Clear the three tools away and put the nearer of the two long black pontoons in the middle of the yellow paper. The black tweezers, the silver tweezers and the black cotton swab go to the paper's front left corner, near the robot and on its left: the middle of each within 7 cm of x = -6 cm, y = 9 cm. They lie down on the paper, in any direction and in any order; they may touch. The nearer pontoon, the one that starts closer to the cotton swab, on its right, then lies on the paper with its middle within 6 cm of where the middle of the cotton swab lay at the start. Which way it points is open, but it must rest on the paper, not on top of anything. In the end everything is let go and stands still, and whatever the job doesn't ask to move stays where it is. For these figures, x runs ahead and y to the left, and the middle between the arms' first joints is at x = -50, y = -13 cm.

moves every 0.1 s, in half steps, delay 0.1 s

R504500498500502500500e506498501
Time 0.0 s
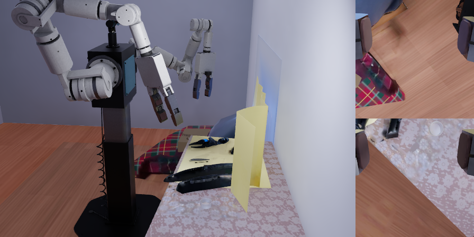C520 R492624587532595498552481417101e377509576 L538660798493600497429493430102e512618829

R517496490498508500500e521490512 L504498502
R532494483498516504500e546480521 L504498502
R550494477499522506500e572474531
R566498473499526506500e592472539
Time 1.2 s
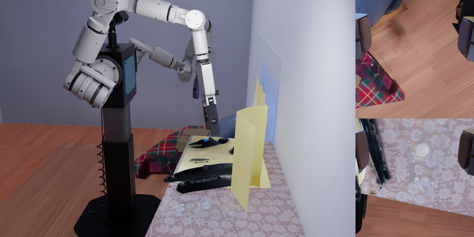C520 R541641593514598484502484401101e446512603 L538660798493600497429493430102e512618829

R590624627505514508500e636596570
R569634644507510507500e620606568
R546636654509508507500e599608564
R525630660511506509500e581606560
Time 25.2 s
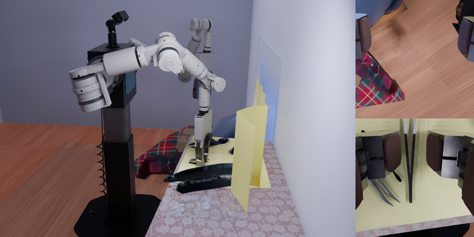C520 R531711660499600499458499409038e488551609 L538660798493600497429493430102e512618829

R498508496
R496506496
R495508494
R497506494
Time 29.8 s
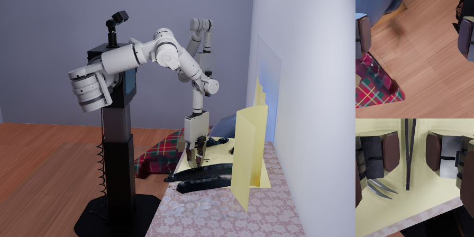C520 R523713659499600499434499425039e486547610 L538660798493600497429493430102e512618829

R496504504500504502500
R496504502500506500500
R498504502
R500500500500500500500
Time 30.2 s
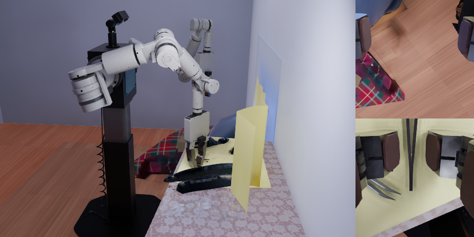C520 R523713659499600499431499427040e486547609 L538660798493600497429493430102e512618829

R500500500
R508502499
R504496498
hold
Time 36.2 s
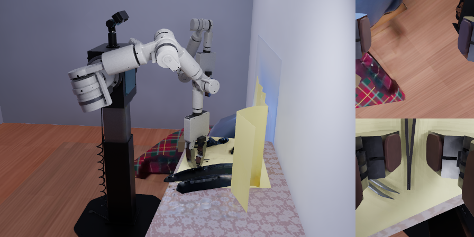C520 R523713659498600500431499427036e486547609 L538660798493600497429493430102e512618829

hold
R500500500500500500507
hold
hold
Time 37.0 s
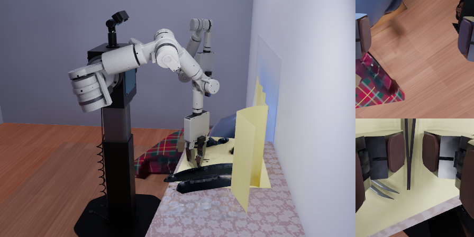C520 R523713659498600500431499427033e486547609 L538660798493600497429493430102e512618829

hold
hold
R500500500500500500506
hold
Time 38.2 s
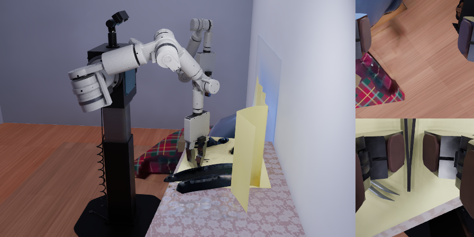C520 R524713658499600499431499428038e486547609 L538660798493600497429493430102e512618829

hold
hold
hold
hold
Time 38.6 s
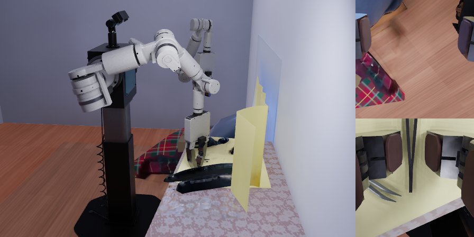C520 R524713658499600499430499428035e487548609 L538660798493600497429493430102e512618829

hold
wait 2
R498502500500500500481
R498504500500500500481
hold
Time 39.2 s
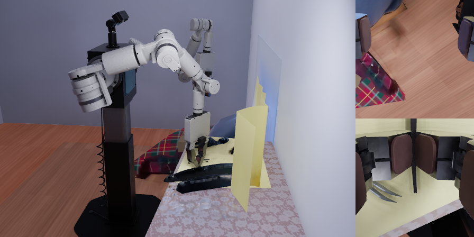C520 R524713658499600499430499429015e487548609 L538660798493600497429493430102e512618829

hold
hold
hold
hold
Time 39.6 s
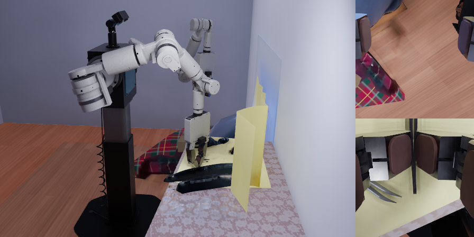C520 R524713658499600499430499429014e487548609 L538660798493600497429493430102e512618829

hold
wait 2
R503464510e490482501
R505398526e468448503
R507382533e462440504
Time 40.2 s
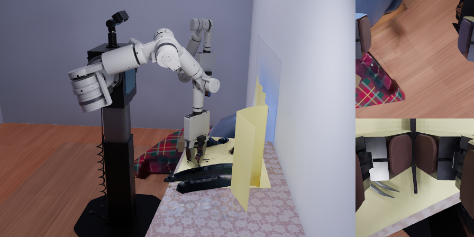C520 R523705660498600499430498429014e485545609 L538660798493600497429493430102e512618829

R508434519e478468502
R502484504
hold
hold
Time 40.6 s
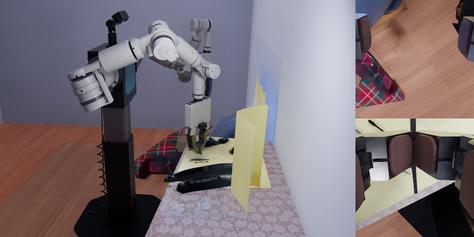C520 R525696663499600500430499429014e482540610 L538660798493600497429493430102e512618829

hold
R519504548505492493500e507512513
R556508673518476480500e519540550
R569496819537462470500e527570590
R531494722526474481500e516548561
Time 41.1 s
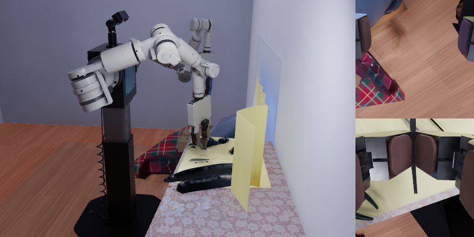C520 R533696688509599509440513421014e484544616 L538660798493600497429493430102e512618829

R505474741530476483500e511552563
R504444813544474477500e508566580
R485460707529484489500e503544552
R482478602516492496500e501524526
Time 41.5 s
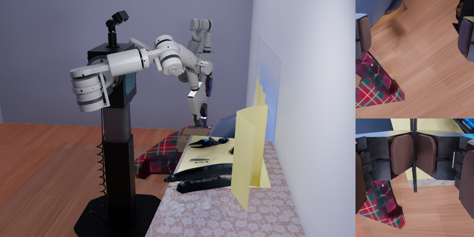C520 R535689746519591538459542419014e486556631 L538660798493600497429493430102e512618829

R495486553508496497500e499510512
R494496521
hold
hold
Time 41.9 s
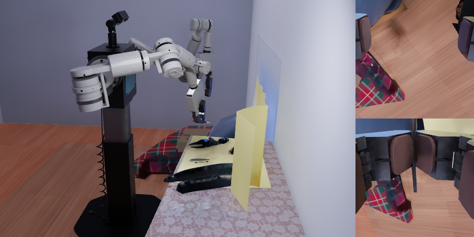C520 R535687752520589541461546420014e486559633 L538660798493600497429493430102e512618829

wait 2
R500510500e504506496
R500534498e516530494
R498564498e525560491
R494584503e529582491
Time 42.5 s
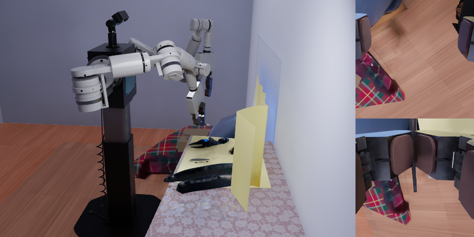C520 R535692751520589541461545420014e488563633 L538660798493600497429493430102e512618829

R494588505e525588493
R494576505e519576494
R496550502e512550495
R496520502e506520495
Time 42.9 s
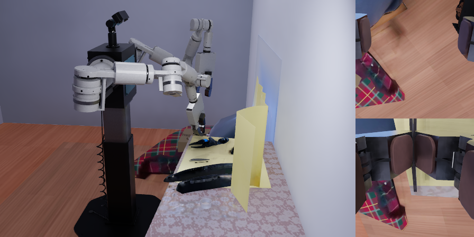C520 R535708751520589541461545420014e492578632 L538660798493600497429493430102e512618829

R498504500
hold
hold
hold
R500500500502500500528
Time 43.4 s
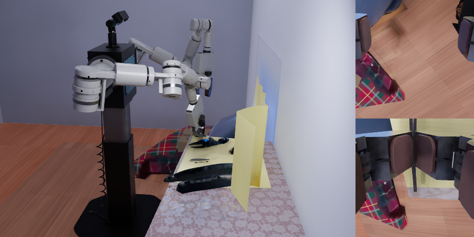C520 R535709752520589541461545420014e493581632 L538660798493600497429493430102e512618829

R500500500500500500528
R500500498500500500509
hold
hold
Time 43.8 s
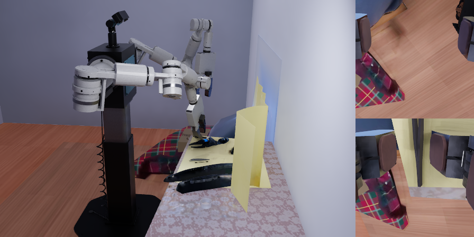C520 R535709752520589541461546420042e493580631 L538660798493600497429493430102e512618829

hold
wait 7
R505460487e501472488
R508366463500502500500e497410452
R505288447e486364427
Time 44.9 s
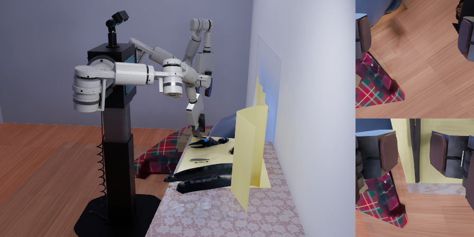C520 R535703749519589541461545420041e493576629 L538660798493600497429493430102e512618829

R496312460e479384438
R498410484e487446471
R500480496
hold
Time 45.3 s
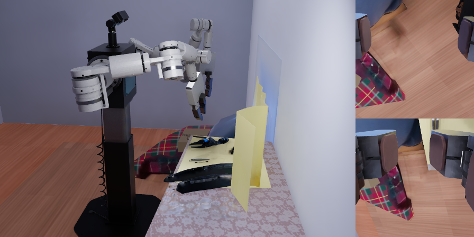C520 R535674743520589541461546420041e491558619 L538660798493600497429493430102e512618829

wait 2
R501506490498496498500e502502498
R504524463490490499500e505508491
R506546427482484498500e509514487
R507562397476478498500e510518479
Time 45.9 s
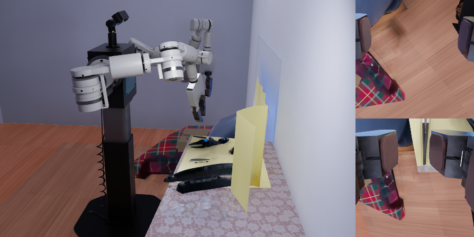C520 R535679736518591536467541415041e492560617 L538660798493600497429493430102e512618829

R503574369470472501500e513522474
R495578354466468504500e513524472
R488576346466466505500e513526470
R482570349469468507500e513526469
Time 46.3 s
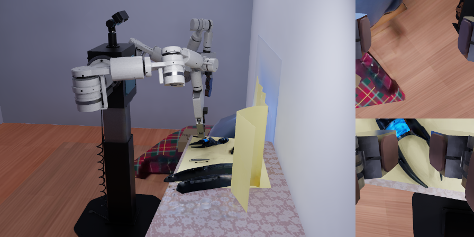C520 R534693710511597519487521403041e494563613 L538660798493600497429493430102e512618829

R477560358473470511500e511524471
R475548378477472512500e509520473
R480534406483478510500e506516481
R486518447491488507500e503510488
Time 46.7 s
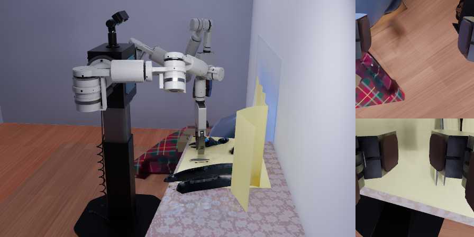C520 R528705680500600501510501401041e496568607 L538660798493600497429493430102e512618829

R496506480e501504494
hold
hold
hold
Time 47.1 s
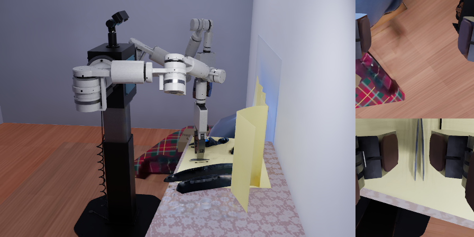C520 R528706677499600499512499401041e496569607 L538660798493600497429493430102e512618829

hold
R500512500
R500520502
R500522502
R500520502e495488513
R498514502e493482515
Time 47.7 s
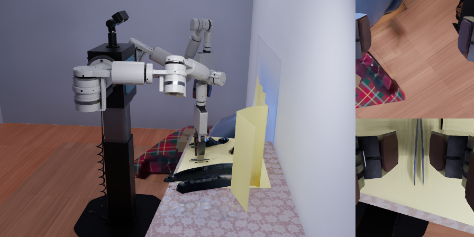C520 R527710677499600499511499401041e496571607 L538660798493600497429493430102e512618829

R502508500
R501506506
R499502512
R497500514
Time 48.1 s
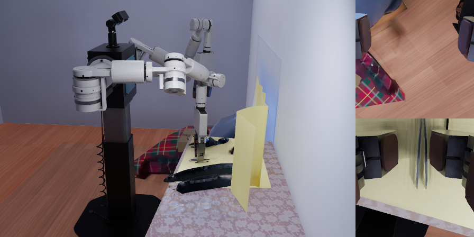C520 R528712678499600499511499401041e496570610 L538660798493600497429493430102e512618829

R497500512
R497502510e495490513
R497502510e495490513
R499500506
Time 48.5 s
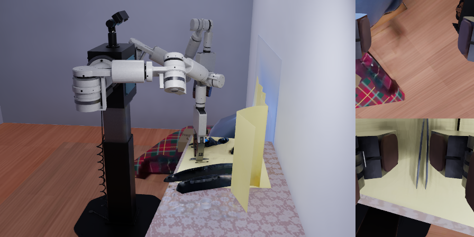C520 R527713680499600499511499401041e496570612 L538660798493600497429493430102e512618829

R500500502
R500500496
R499500494
R499500494
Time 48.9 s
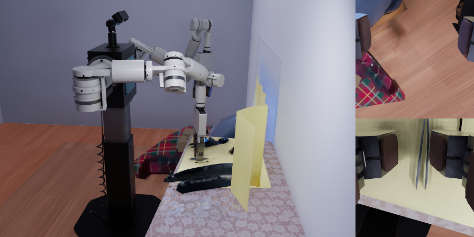C520 R527713680499600499512499401041e495569613 L538660798493600497429493430102e512618829

R500500496
R500500496
R499500494
R499500494
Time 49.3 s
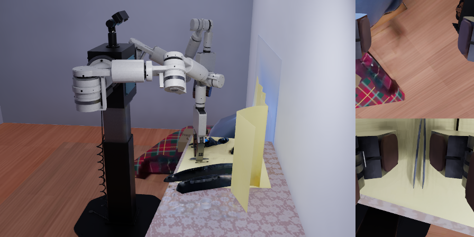C520 R527713680499600499512499401041e495569612 L538660798493600497429493430102e512618829

R500500496
R500500496
R500500496
R500500498
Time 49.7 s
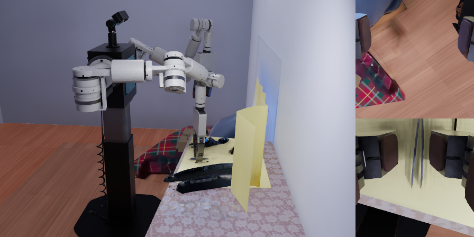C520 R527713679499600499512499401041e495569611 L538660798493600497429493430102e512618829

R500504498
R500506498
hold
hold
hold
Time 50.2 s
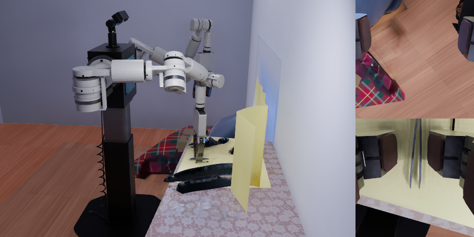C520 R527713679499600499511499401041e495568611 L538660798493600497429493430102e512618829

hold
R500502498500498498474
R500504498500498500474
hold
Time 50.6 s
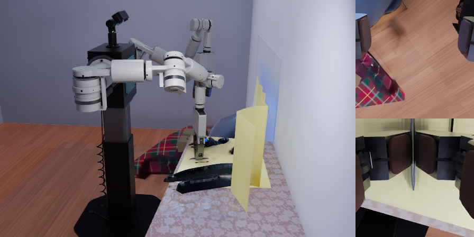C520 R527713678499600499512499401016e495568611 L538660798493600497429493430102e512618829

hold
hold
hold
hold
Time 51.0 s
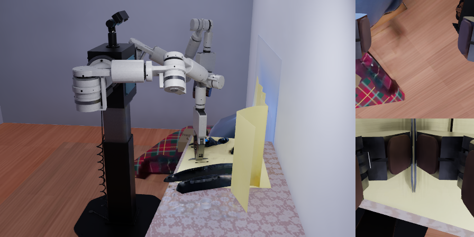C520 R527714678499600499512499401015e495568611 L538660798493600497429493430102e512618829

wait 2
R505456510e492476503
R507374531e477436514
R506356538e474428517
R502424524e485462508
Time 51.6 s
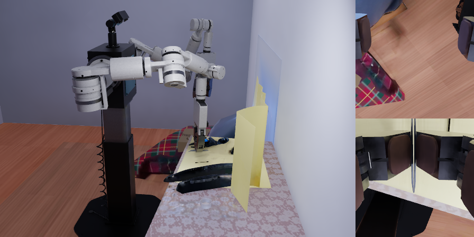C520 R527698681499600499512499401015e494563612 L538660798493600497429493430102e512618829

R501484506
hold
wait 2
R502504518504504498500e500500502
R511510563512514495500e499506512
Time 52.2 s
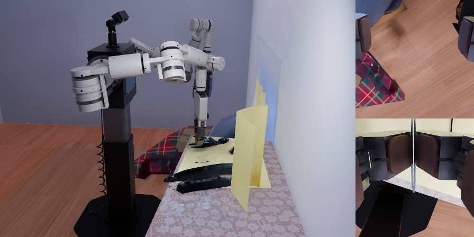C520 R528692685500600500511500401015e492559615 L538660798493600497429493430102e512618829

R518512619521524492500e501514528
R519510665531532491500e500520538
R516504689538536494500e499524544
R510494692538536498500e497526547
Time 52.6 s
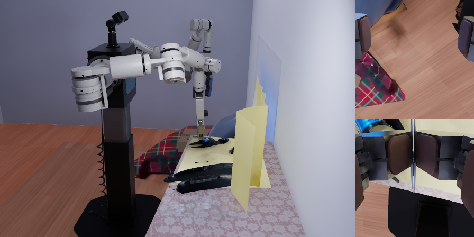C520 R532694712507598517492518402015e492562620 L538660798493600497429493430102e512618829

R506486672536534500500e495524545
R500482639530526501500e496518535
R499488583518516502500e496510523
R497496532506506501500e499504510
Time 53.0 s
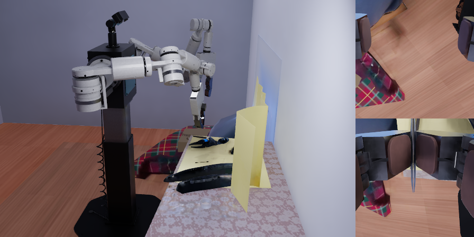C520 R534691744514592538471540413015e491566627 L538660798493600497429493430102e512618829

R500500504
hold
hold
hold
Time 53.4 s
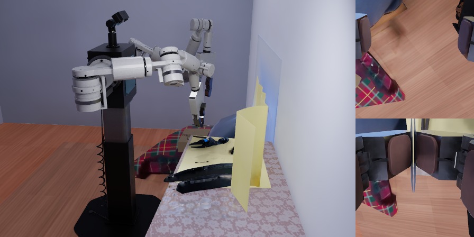C520 R534691747514591539469541414015e491568629 L538660798493600497429493430102e512618829

R502538500e506524503
R502612500e513568511
R494628499e513578513
R490570499e507542507
R496516500
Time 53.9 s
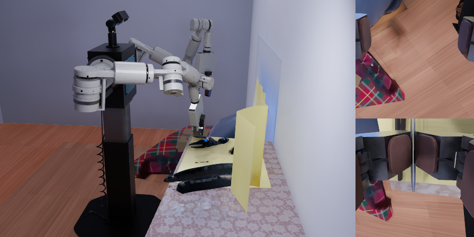C520 R533709746513591539469541414015e493577630 L538660798493600497429493430102e512618829

hold
hold
hold
R500500500500500500527
R500500500500500500527
